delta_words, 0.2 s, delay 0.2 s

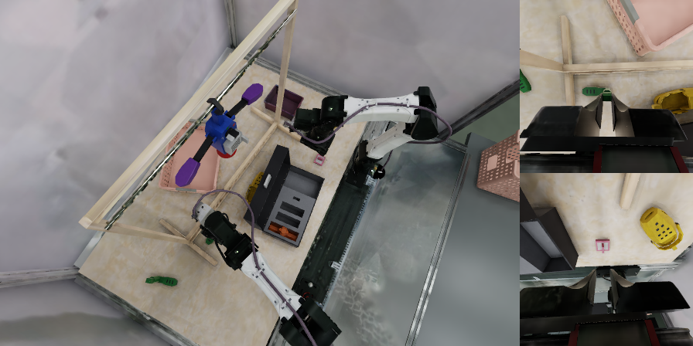R 233 895 380, 0 100 2, 46 -2 89, 30. L -154 923 100, -56 71 42, 60 0 80, 17. Camera 1007, 0 95 31, 100 0 0

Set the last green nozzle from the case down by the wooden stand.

R right 0 tipaway 0 open 1 L left 7 down 2 near 7 ccw 3 tipleft 1 open 23
